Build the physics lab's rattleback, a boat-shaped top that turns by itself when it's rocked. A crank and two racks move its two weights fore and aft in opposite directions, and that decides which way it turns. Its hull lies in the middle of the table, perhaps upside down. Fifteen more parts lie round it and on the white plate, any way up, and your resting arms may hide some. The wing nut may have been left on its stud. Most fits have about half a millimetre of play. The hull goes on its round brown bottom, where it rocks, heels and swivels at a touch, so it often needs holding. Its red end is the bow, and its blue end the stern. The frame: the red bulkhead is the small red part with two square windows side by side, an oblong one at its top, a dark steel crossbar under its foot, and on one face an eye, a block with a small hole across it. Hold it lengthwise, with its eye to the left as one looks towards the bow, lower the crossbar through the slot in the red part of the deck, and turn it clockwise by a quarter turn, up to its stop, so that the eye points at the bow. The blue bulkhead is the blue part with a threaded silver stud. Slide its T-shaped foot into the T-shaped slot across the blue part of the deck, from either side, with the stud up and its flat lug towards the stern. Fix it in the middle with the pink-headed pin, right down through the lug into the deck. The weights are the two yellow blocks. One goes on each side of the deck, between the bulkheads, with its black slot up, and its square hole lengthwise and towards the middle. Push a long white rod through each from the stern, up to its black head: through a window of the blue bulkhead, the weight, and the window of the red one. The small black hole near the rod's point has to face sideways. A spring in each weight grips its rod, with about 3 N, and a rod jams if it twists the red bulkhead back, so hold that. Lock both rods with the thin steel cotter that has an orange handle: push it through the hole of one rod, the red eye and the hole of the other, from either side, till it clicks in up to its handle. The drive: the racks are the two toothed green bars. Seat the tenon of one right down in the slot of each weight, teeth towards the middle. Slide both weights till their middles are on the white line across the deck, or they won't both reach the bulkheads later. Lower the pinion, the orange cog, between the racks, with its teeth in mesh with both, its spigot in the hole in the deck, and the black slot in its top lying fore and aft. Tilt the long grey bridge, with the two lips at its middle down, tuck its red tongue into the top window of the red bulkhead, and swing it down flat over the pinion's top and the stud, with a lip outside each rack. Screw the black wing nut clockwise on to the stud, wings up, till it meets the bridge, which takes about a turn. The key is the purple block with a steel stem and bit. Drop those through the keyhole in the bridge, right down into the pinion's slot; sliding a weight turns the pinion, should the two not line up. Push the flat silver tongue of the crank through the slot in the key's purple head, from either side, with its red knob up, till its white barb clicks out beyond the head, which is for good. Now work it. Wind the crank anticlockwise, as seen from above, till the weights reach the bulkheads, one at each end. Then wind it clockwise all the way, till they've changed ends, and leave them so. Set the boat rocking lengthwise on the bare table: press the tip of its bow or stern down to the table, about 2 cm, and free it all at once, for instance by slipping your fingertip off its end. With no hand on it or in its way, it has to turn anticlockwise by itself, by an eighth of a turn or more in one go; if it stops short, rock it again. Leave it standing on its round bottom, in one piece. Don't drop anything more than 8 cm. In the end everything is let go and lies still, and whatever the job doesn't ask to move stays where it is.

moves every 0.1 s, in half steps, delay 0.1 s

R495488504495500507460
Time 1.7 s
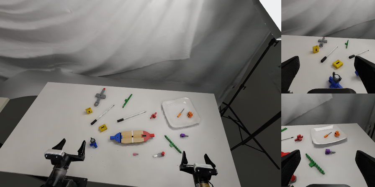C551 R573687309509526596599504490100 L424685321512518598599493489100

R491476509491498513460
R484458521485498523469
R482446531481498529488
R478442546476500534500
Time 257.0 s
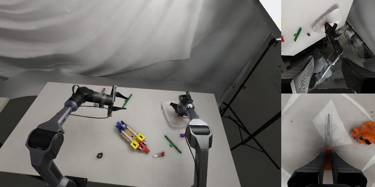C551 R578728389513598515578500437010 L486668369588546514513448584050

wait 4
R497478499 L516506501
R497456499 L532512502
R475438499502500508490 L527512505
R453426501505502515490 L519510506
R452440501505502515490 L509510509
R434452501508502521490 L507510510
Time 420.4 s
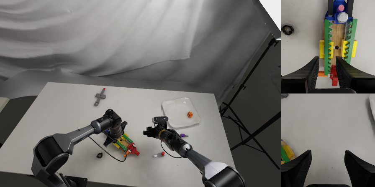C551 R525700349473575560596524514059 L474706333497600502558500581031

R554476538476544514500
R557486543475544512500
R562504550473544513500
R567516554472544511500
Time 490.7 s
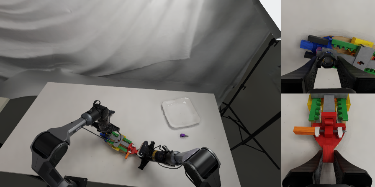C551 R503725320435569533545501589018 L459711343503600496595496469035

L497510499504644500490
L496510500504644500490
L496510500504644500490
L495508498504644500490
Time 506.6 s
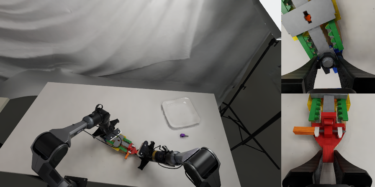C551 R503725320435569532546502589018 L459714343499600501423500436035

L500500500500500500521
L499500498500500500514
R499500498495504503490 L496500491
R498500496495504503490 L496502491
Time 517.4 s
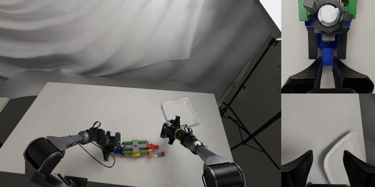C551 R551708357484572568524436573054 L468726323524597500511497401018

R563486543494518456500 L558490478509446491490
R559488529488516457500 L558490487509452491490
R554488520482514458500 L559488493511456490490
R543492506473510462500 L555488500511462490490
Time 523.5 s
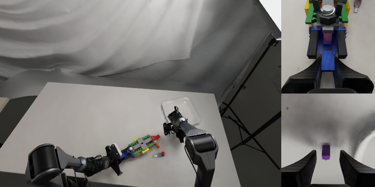C551 R574725350538592500500500600041 L484725315560570539554501416018

R509522496
R507516496
R505512496
R505508496
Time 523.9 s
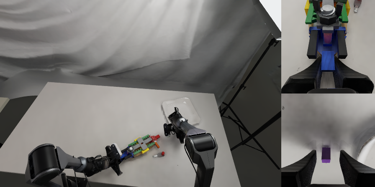C551 R575727350538592500500500600041 L484725315560570539554501416018

R505508496
R505508496
R503506496
R501504497
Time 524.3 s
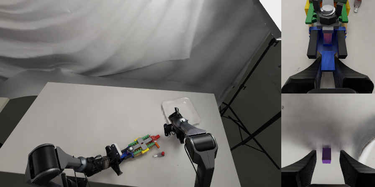C551 R575728350538592500500500600041 L484725315560570539554501416018

R502502499
hold
R500502500500500500465
R500500500500500500465
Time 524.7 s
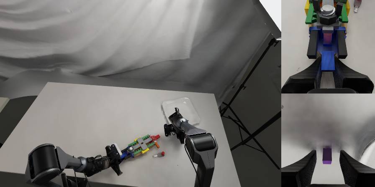C551 R576728349538593500500500600035 L484725315560570539554501416018

R500500500500500500478
R500500500500500500492
R500500500500500500492
R500500500500500500492
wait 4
R497478499 L503502501
R497458499 L506504504
R473446495509506509490 L512506507501500497490
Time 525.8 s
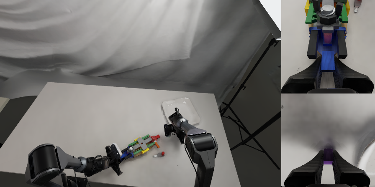C551 R576728349538592500500500600015 L484725315560570539554501416018

R448442494517510516490 L516510510503500496490
R425448492524514526490 L517512512505502496490
R412458485527518532490 L519512511505502496490
R409464482527520536490 L516512510
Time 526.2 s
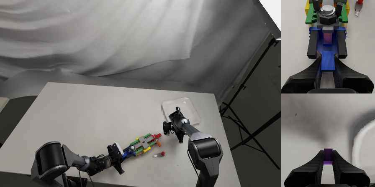C551 R570720348531595506506492600015 L487726317562568540554500416018

R408466485529522537490 L514512506504502498490
R410464484527522538490 L509512505
R412462483526522539490 L505512502
R413460482524522540490 L501510497
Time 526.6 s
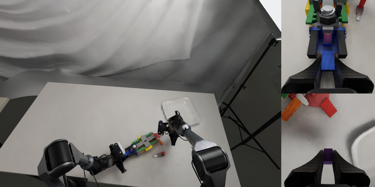C551 R557715345516597517519480596015 L490727319564565542554500416018

R415458481524522540490 L498510496
R419456480522524540490 L496510495500502504514
R421454479523524542490 L495510494500502504506
R424454477521524543490 L492506493501502502500
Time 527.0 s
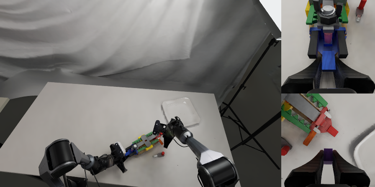C551 R545710341500596528535474590015 L491726319564564542554500416023

R427452478519524544490 L484506490498502501500
R429454479518522545490 L479502488500502500500
R430454481518522545490 L474502484499502498500
R430462485518522545490 L472502480500502500500
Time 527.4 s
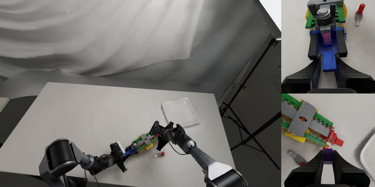C551 R535704337484591538551475582015 L491725320566561543554501416023

R430466490518522545490 L472504480498504501500
R432472498518522547490 L475506481
R436474502518520545490 L478506482497504504500
R453478505514514533490 L478510482495502504500
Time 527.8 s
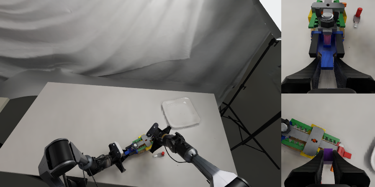C551 R525702335470583547565481574015 L490723319569558544554500416023

R458476505514516533490 L478512482496502506500
R462476505514518533490 L479514484496500506500
R467478505512516530490 L479516484495500507500
R470476506515518531490 L479516484495502509500
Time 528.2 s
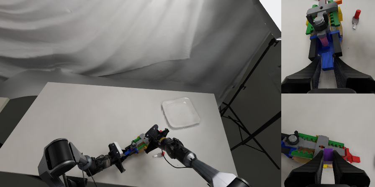C551 R519701335462575555574488567015 L490722319570556544553500415023

R473474504516518532490 L479518484494502510500
R478474504514516529490 L482516486495502509500
R482480504514516524490 L488514488496502506500
R487488504513516522490 L492510493
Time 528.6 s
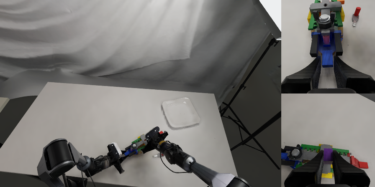C551 R516700335457566562580496559015 L488723318569558543553500415023

R491496504514516520490 L495508494
R494498505510512515490 L496506495
R494494505507506510490 L496506497499500503484
R494490505504504507490 L496506497499500503484
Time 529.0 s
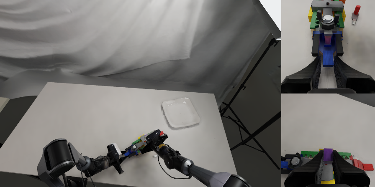C551 R515700335457559568584499554015 L488724317569558543553500415021

R495492504 L497504499499500503490
R495492503 L497504499499500503490
R495492503 L497504499498500501490
R495494503 L497504499
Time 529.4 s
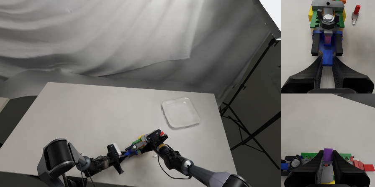C551 R515700335457558569585501553015 L488724317569559543553500415018

R497496504 L497504499
R499496503 L497504499
L497504499
hold
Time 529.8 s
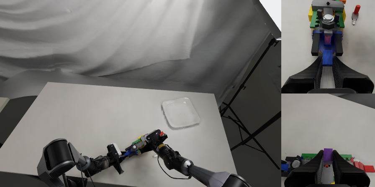C551 R515700336456557569585501553015 L488724317569559543553500415018

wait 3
R499500498503500501490
R498504496504500500490
R500508496507502501490
R503514492505502502490
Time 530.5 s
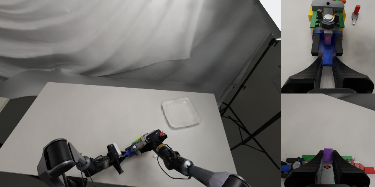C551 R514699336456555571585500553015 L488724317569559543553500415018

R504518494
R502520495
R502516495
R502512495
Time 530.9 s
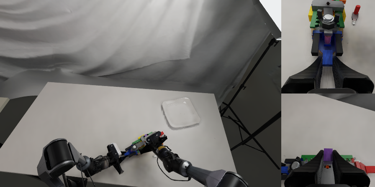C551 R514701336457553573586501551015 L488724317569559543553500415018

R502508495
R502508495
R502508495
R502508495
R502506495
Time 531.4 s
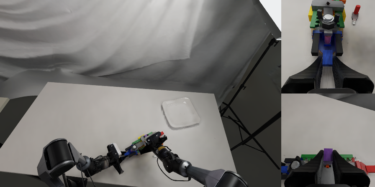C551 R514701335457553572586501551015 L488724317569559543553500415018

R501504497
hold
hold
hold
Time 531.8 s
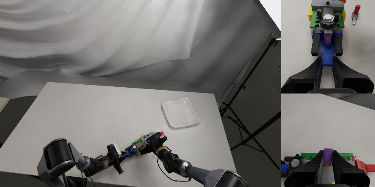C551 R515702335456554572586500552015 L488724317569559543553500415018

hold
R502502499501498497490
R502506499
R502506499
R500506500
R500504500
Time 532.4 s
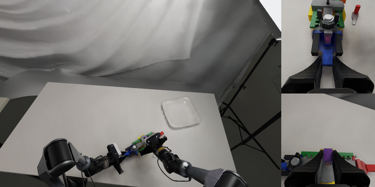C551 R514703334456554572585499553015 L488724317569559543553500415018

R500504500
R500504500
R500504500
R500504500
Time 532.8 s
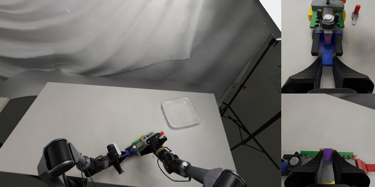C551 R515703335456554572585499553015 L488724317569559543553500415018

R500504500
R499504498500498500490
R499504498
R499508498
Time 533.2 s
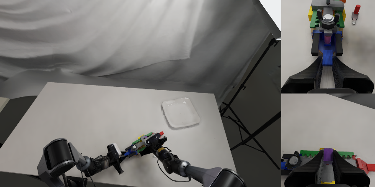C551 R515704334456554572585499553015 L488724317569559543553500415018

R499514498
R500516500
R500520500
R500518500
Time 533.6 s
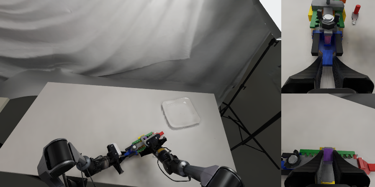C551 R514706334456554572585498553015 L488724317569559543553500415018

R500518500
R502518499
R499518498
R499518498
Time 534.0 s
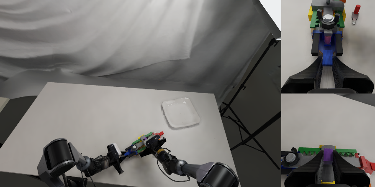C551 R514708334456554572584498553015 L488724317569559543553500415018

R500518500
R500516500
R500516500
R502516499
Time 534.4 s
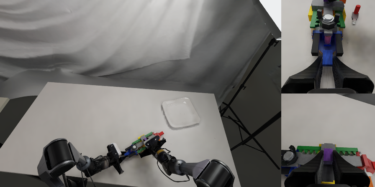C551 R514710335455553572584498554015 L488724317569559543553499415018

R500500500500500500490
hold
hold
hold
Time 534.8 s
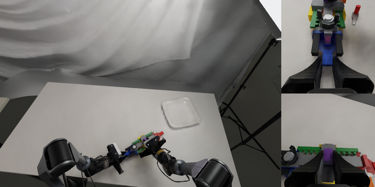C551 R514710335455552573584498554015 L488724317569559543553499415018

R503502501495500498490
R504504503491498495490
R503506501491492495490
R503504501494488496490
R503504501497486499490
R503504501497486499490
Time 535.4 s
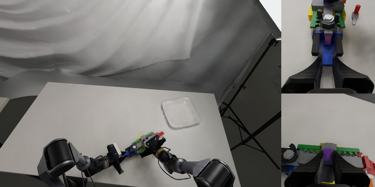C551 R514711335452555569582499558015 L488724317569559543553500415018

R503506501499490498490
R502506499499492498490
R502506499499502498490
R500506500499508498490
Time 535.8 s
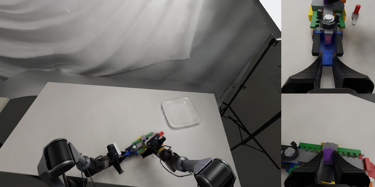C551 R514711335448555566578498562015 L488724317569559543553500415018

R502506499499508498490
R503506501499506498490
R503506501
R503506501
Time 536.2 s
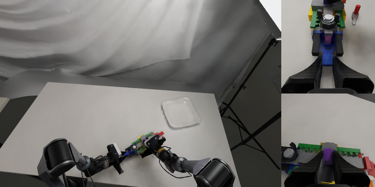C551 R514711335451555567580498560015 L488724317569559543553500415018

R502506499
R502504499
R502504499
R502504499
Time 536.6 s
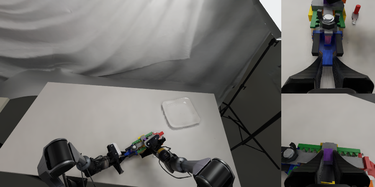C551 R514711335451555568580498560015 L488724317569559543553499415018

R502504499
R502504499
hold
hold
R502504499
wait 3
R502502499500500500517
R502502499500500500517
R500502500500500500513
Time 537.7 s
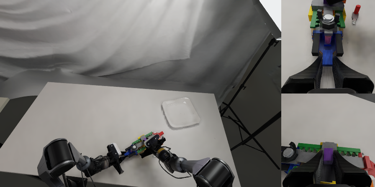C551 R514712335451556567580498560023 L488724317569559543553499415018

R498492501
R498490501
R498492501
R498492501
R505474496
R510458488501502502500
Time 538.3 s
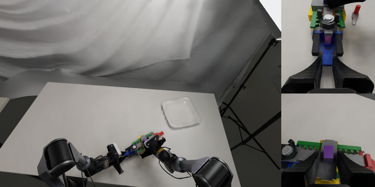C551 R514712334452556567580498560030 L488724317569559543553499415018

R517448480497500495500
R519450475495496489500
R516470474491490478519
R510484480490484467519
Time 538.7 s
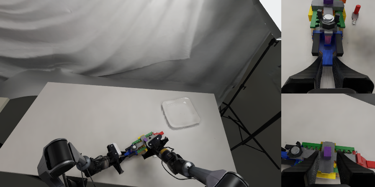C551 R517705331453558566580496560034 L488724317569559543553499415018

R509500487490480462511
R508510489490476461500
R509514491490474461500
R511514495490474461500
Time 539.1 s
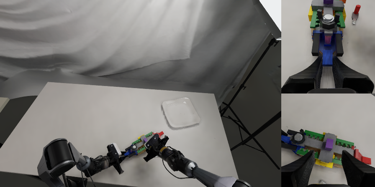C551 R519705328458571557570485570048 L488724317569559543553499415018

R514516497490472461500
R516518497490472462500
R520518495489470463500
R518516491487468464500
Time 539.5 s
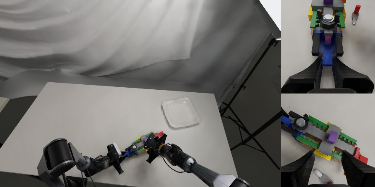C551 R521708326466582546553476581048 L488724317569559543553499415018

R520514490484468468500
R519510489482466469500
R520508486481466471500
R522506485481464471500
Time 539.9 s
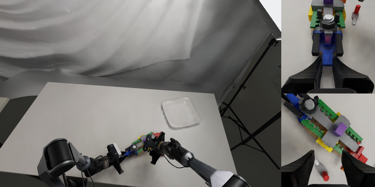C551 R524710324474591534532475591048 L488724317569559543553499415018

R524508486482464473500
R527510487482464473500
R532514489481464474500
R535518490480464472500
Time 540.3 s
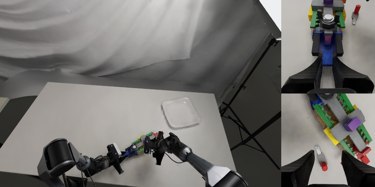C551 R528711321482596520509481598048 L488724317569559543553499415018

R539522492480464472500
R539520494483466475500
R535516498486474480500
R527516500490482485500
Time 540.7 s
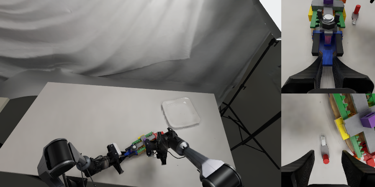C551 R533715319492599508489491599048 L488724317569559543553499415018

R520516504493488490500
R515518504494490492500
R515516504494492492500
R515516504494492492500
